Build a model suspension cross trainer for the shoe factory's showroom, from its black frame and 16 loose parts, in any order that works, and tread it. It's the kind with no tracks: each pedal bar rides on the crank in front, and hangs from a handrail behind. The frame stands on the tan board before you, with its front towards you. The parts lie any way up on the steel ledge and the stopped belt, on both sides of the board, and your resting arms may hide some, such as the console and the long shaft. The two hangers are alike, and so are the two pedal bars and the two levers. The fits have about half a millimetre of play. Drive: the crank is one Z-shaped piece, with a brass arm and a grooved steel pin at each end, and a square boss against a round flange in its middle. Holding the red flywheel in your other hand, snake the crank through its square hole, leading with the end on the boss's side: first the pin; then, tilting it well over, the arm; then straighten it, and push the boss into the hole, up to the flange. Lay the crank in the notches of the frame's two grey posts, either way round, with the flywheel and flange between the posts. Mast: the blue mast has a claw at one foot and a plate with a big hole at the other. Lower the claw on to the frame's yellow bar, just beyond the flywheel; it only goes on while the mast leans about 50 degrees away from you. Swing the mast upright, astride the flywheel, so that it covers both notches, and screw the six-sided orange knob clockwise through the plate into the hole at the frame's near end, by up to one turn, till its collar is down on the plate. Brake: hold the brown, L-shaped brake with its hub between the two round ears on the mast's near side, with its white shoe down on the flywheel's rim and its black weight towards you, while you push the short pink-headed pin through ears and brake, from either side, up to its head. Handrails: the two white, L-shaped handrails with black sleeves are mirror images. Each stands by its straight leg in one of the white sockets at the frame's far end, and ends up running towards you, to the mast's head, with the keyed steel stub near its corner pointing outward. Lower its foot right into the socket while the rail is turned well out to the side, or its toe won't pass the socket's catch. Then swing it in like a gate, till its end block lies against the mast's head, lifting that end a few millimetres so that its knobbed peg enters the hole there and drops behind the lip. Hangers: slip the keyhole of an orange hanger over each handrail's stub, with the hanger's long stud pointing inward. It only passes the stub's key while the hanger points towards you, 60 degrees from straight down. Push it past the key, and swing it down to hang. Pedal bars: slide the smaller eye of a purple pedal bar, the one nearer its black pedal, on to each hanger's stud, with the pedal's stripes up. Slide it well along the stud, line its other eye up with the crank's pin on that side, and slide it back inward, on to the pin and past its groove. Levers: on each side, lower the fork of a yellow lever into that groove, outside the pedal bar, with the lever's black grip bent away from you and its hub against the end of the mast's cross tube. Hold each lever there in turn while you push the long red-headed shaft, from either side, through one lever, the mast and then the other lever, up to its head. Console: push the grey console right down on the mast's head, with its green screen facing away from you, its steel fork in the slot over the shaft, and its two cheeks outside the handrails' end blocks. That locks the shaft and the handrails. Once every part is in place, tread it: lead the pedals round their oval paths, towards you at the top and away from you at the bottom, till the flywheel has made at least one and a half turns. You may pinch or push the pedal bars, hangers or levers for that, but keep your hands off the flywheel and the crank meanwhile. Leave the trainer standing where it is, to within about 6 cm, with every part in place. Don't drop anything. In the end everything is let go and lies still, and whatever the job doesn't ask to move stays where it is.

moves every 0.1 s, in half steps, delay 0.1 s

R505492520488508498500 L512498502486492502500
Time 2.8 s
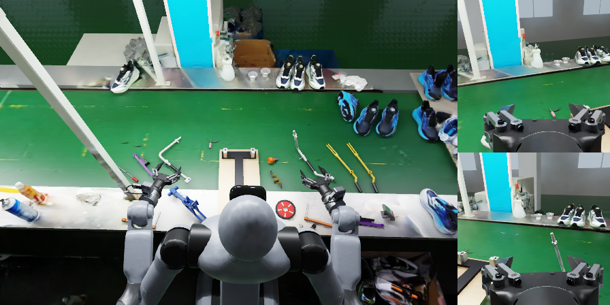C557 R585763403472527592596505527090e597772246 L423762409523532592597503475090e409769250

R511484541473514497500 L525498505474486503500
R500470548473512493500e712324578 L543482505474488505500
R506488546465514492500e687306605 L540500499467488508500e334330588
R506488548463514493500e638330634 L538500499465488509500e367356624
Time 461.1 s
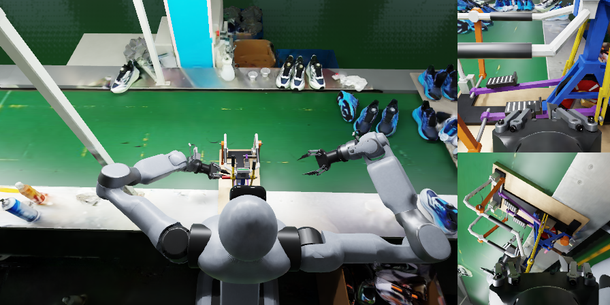C557 R569745390428569511526541413065e644704295 L497801410585552501502498400019e384709351

R504504501
R504502501
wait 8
L510508501498498500500
L518514502498496500500
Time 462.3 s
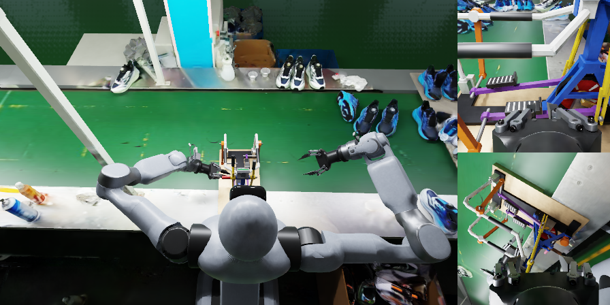C557 R569745391428569511526541412065e644704295 L498801410585552501503498400019e384709351

L520516495498496502500
L517514492
L517510492
L513510492
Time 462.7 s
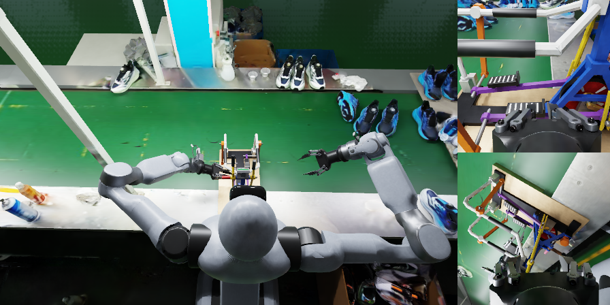C557 R569745391428569511526541412065e644704295 L501803411585553503505498400019e385710353

L513510494
L514510496
L514510496
L508506497
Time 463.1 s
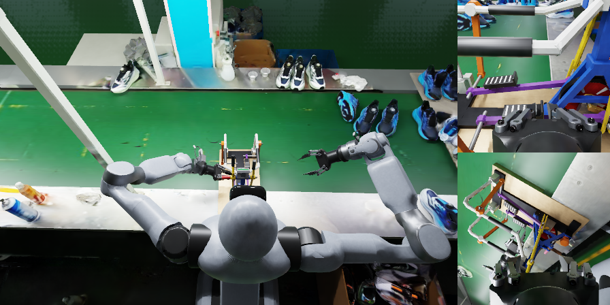C557 R569745391428569511526541412065e644704295 L503805411585553503505498400019e386711355

L504504498e507496507
L502502498498500498481e505494505
L500502498498500500481
L498502500500500500490
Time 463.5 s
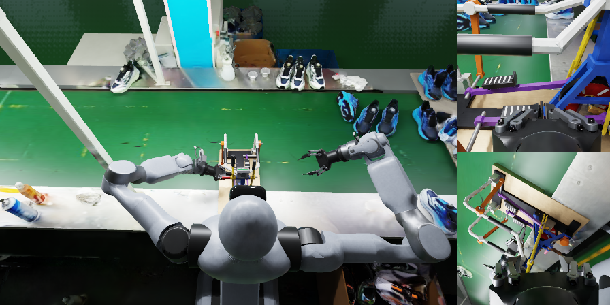C557 R569745391428569511526541412065e644704295 L504805410585552503505497400008e387710356

hold
hold
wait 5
L500502502
L501502504502500500496
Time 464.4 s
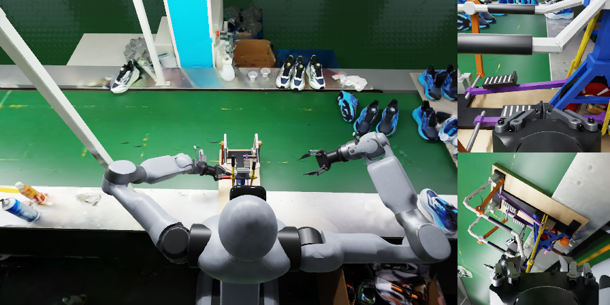C557 R569745391428569511526541412065e644704295 L504806410585552503505497400005e387710356

L501506508506500501496
L499508510506500501496
L500506512506500499496
L500506514
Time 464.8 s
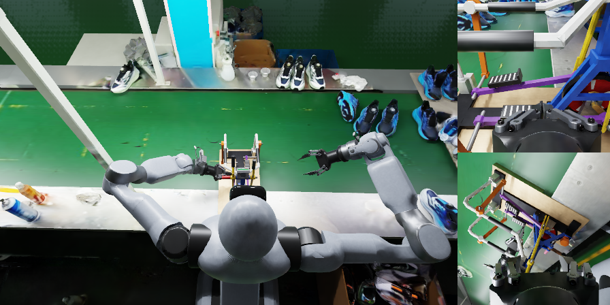C557 R569745391428569511526541412065e644704295 L504807412585553505505501400005e388711356

L500504516504500499496
L500502516
L500502518e514492514
L501500520e516490516
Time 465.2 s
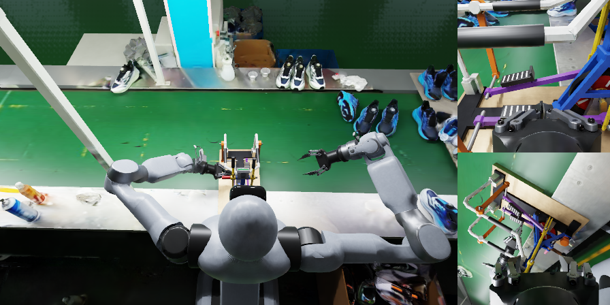C557 R569745391428569511526541412065e644704295 L504807415585552506505503400005e389712358

L500500518
L498498518
L498496518
L499494520498500500496
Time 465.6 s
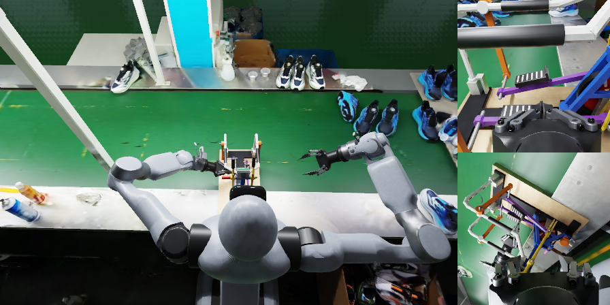C557 R569745391428569511526541412065e644704295 L504807418585552506505503400005e391711360

L501494520494500501496
L501492520494500501496
L500492514494500501496
L500492512494500501496
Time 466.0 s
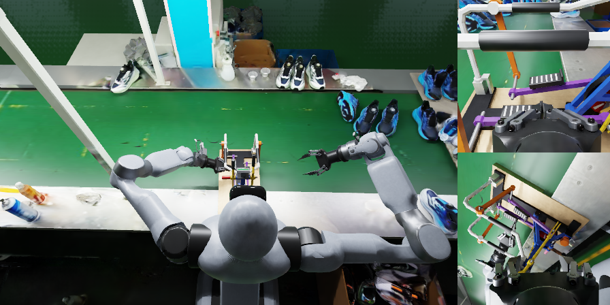C557 R569745391428569511526541412065e644704295 L504806422585552504505500400005e393711362

L500490512492500499496
L500488512492500499496
L499488508492500501496e513490510
L501490506490500501496e513488510
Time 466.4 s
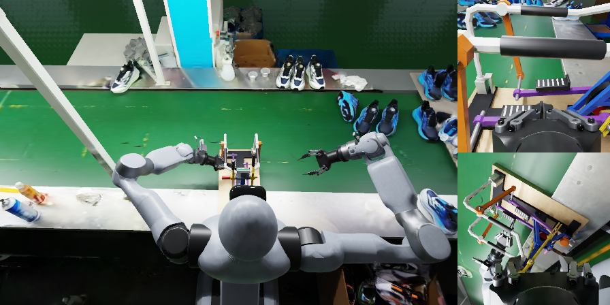C557 R569745391428569511526541412065e644704295 L504805424585552501505493400005e395711364

L500488502490500501496
L500490500492500499496
L499490496492502499496
L501490494490500499496
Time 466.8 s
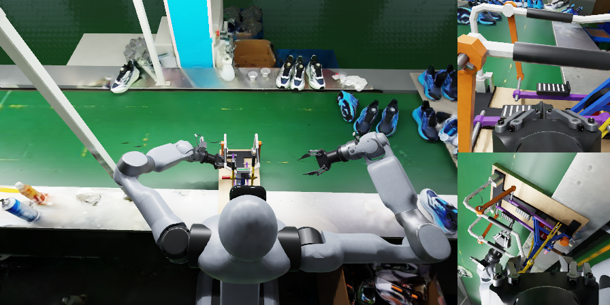C557 R569745391428569511526541412065e644704295 L504803425585553497505487401005e397709365

L503490490490500499496
L502490486492502499496
L502492484492502499496
L501492480492502499496
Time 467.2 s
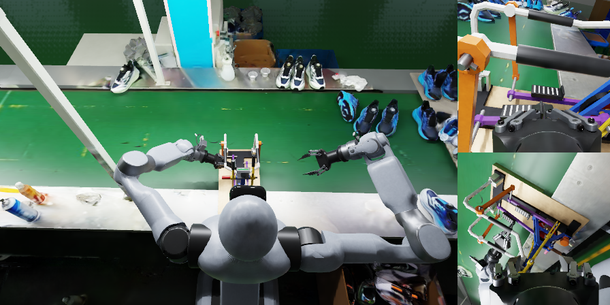C557 R569745391428569511526541412065e644704295 L504802423585552494505481402005e397709365

L501494476
L503494473
L503496473
L501498474
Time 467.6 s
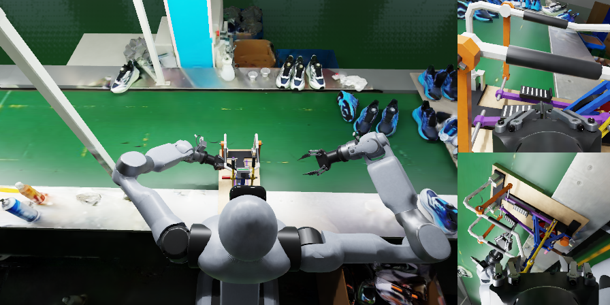C557 R569745391428569511526541412065e644704295 L504801420585551493505478403005e396708364

L500500472
L500502472
L501502474502502502496
L501504474504502501496
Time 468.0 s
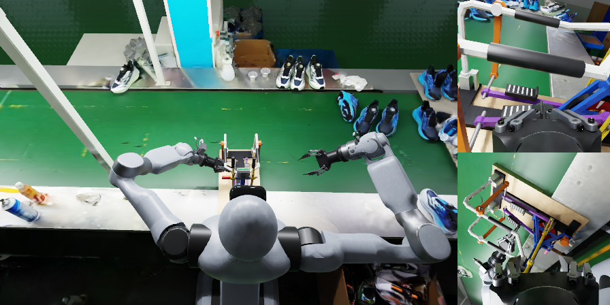C557 R569745391428569511526541412065e644704295 L504801416585552493505479402005e393708362

L501506474506500499496
L501506476506500499496
L499508478506502501496
L500510482506502501496
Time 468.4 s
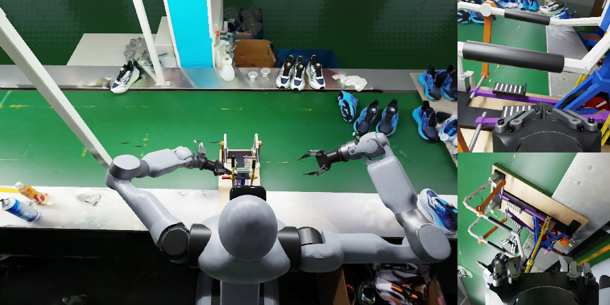C557 R569745391428569511526541412065e644704295 L504801413586551496505483402005e391707360

L498510486508500501496
L498512486508500501496
L497512490508500501496
L497514494508500501496
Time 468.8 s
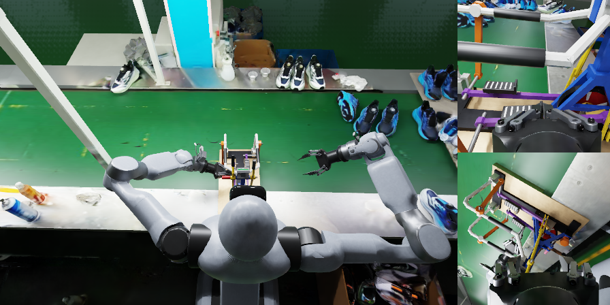C557 R569745391428569511526541412065e644704295 L505802411586552498505489401005e390707358

L498514498508498501496
L496514501508498501496
L495514505506498501496
L497512508506498501496
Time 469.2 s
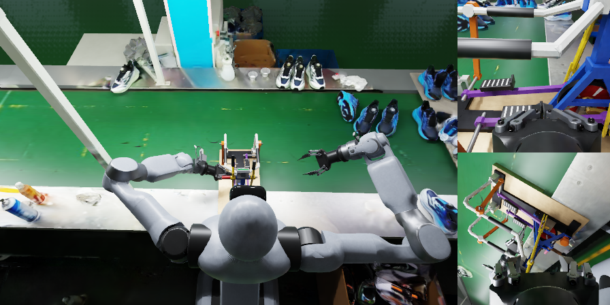C557 R569745391428569511526541412065e644704295 L505804410585552501504496400005e389708357

L498512512506500501496
L498510514506500501496
L498508516506498501496
L498506516
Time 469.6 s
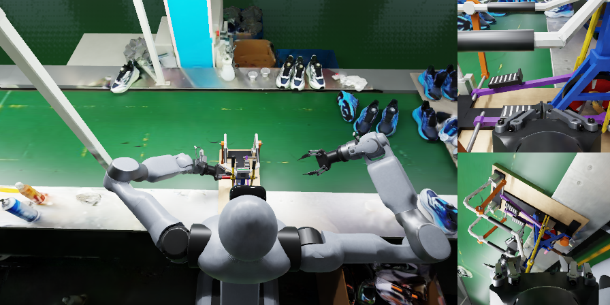C557 R569745391428569511526541412065e644704295 L504807412585553505505501400005e390708358

L500504516504500499496
L500502518
L500500518
L500500518
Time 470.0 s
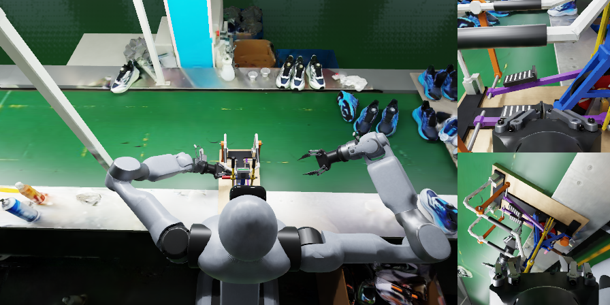C557 R569745391428569511526541412065e644704295 L504808415585552506505504400005e390709359

L501498520
L501498520
L500496518496500501496
L500494518
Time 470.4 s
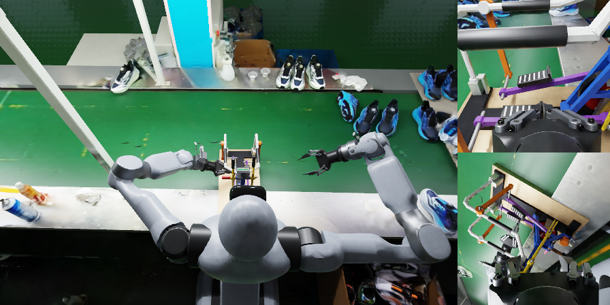C557 R569745391428569511526541412065e644704295 L504807420585552506505503400005e392710361

L500494518496500501496
L500492516494500499496
L500490516494500499496
L500492514492500501496
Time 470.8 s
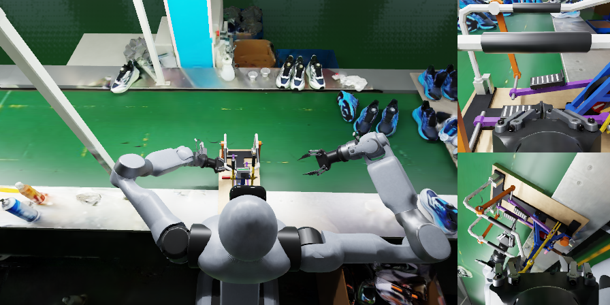C557 R569745391428569511526541412065e644704295 L504806423585552504505499400005e394710363

L499490510492500501496
L499490508492500499496
L501488506490500499496
L501488506490500499496
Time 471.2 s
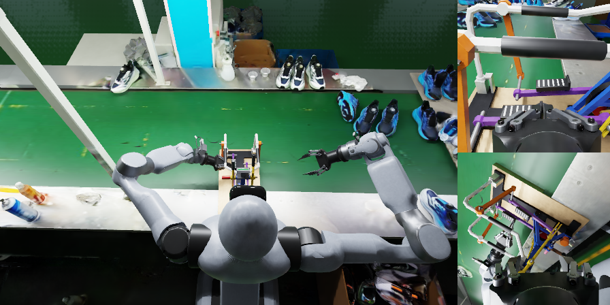C557 R569745391428569511526541412065e644704295 L504805425585552500505493400005e396710364

L500490502492500499496
L500490498492500501496
L501490494490500501496
L503488492490502499496
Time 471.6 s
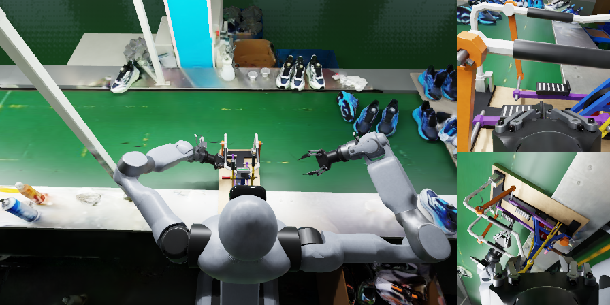C557 R569745391428569511526541412065e644704295 L504803425585553497506486401005e397710365

L503490490492502499496
L502492486492502499496
L502492482492500499496
L501492480
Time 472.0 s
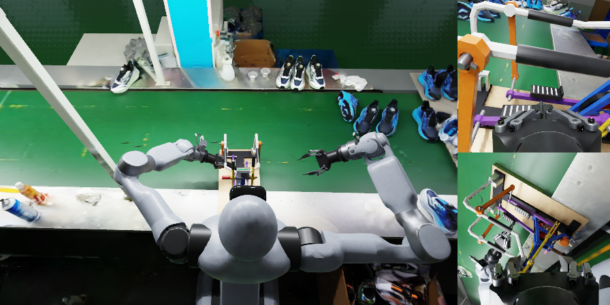C557 R569745391428569511526541412065e644704295 L504802423585552494505480402005e397709365

L502494484
L504496481496502501496
L501498480
L501498480
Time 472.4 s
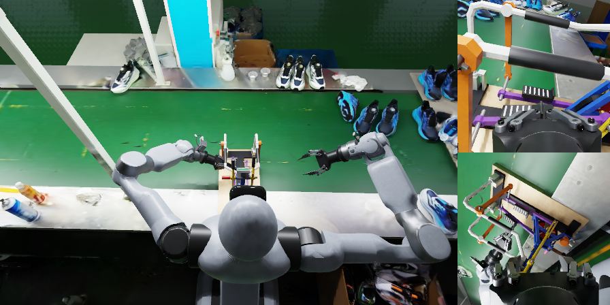C557 R569745391428569511526541412065e644704295 L504801421585552493506478403005e396708364

L500498488
L501498492
L501500494
L501500494
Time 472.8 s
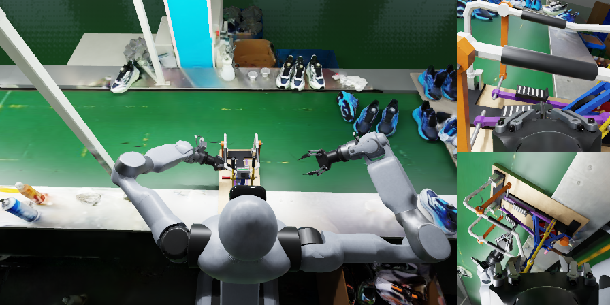C557 R569745391428569511526541412065e644704295 L504801420585552493506478403005e395708364

L501500494
L501500494
L501500494
L501500494
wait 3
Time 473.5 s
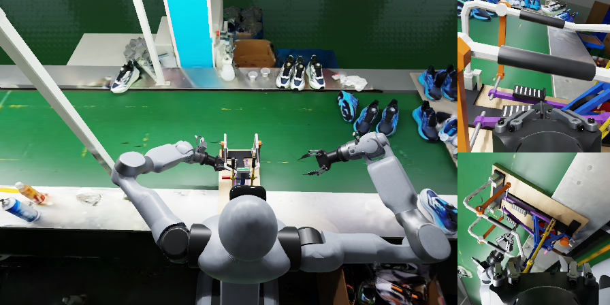C557 R569745391428569511526541412065e644704295 L504801419585552493505477403005e395708364

hold
L498500500498500500514
L498500500498500500513
L500500502500500498510
L501498504
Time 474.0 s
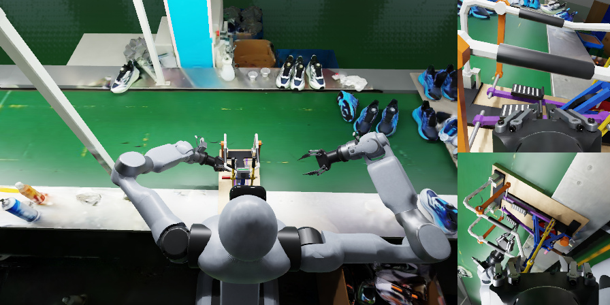C557 R569745391428569511526541412065e644704295 L504801418585552492505477403015e395708364

hold
L502498504
L502498504
L490492503
L478484505
L457472511
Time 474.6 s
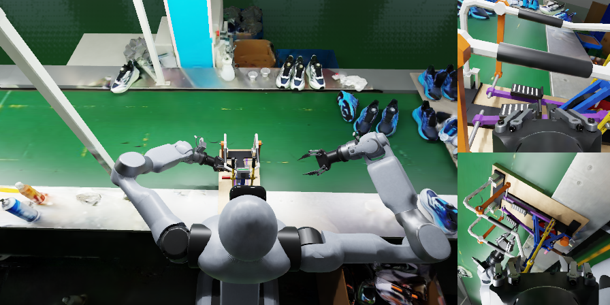C557 R569745391428569511526541412065e644704295 L503801418585552491504476403016e394708363

L443464511
L437458514
L439454514
L441450512
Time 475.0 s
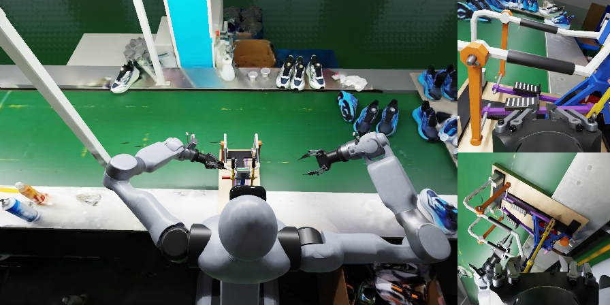C557 R569745391428569511526541412065e644704295 L492794419585551491504476403016e389705358

L439450512
L465470510
L489490509
hold
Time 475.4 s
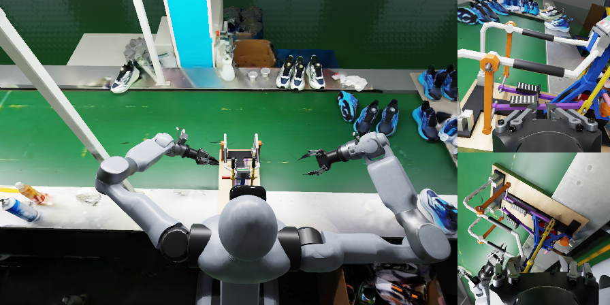C557 R569745391428569511526541412065e644704295 L483787420585551492505477403016e386702353

hold
hold
hold
hold
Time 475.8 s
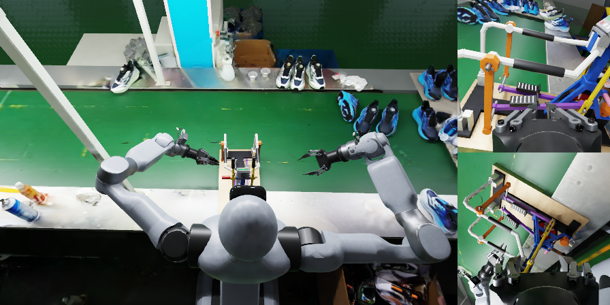C557 R569745391428569511526541412065e644704295 L483787420585552492505477403016e386702353

hold
hold
hold
hold
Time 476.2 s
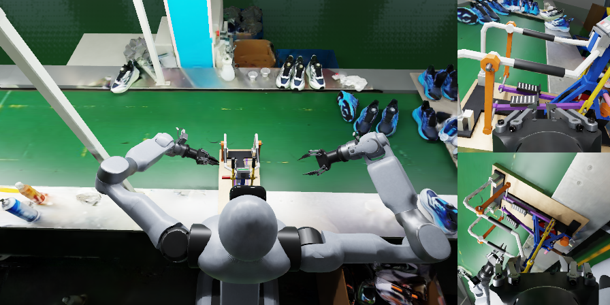C557 R569745391428569511526541412065e644704295 L483787420585551492505477403016e386701353

hold
hold
hold
hold
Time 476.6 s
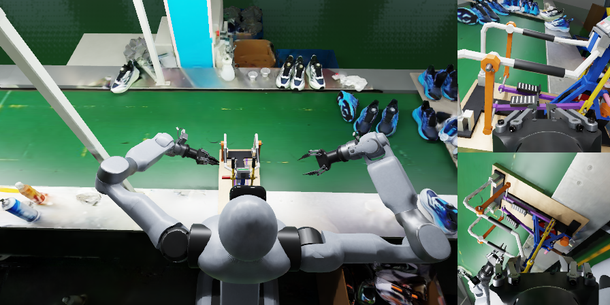C557 R569745391428569511526541412065e644704295 L483786420585551492505477403016e386701353

done
